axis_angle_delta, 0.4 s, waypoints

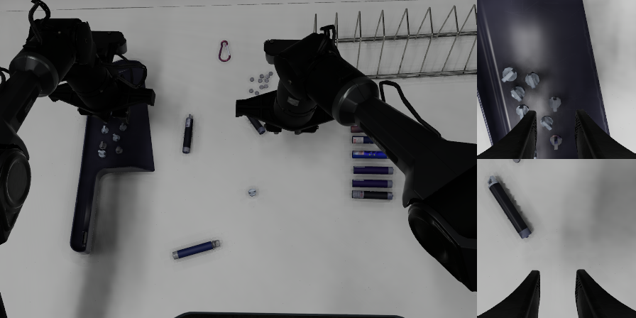R 414 -19 76, 16 12 -98, 2 -99 -11, 26. L 450 264 51, 6 -3 -100, -7 -100 2, 29. Camera 0 -18 863, 41 8 -91, 3 -100 -8

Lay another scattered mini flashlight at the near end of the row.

right position: 3.4 4.6 -1.2; rotation: -0.18 -0.19 0.97 31.7; gripper: 2.7
left position: 0.2 0.5 0.7; rotation: 0.80 -0.51 -0.31 1.2; gripper: 3.0
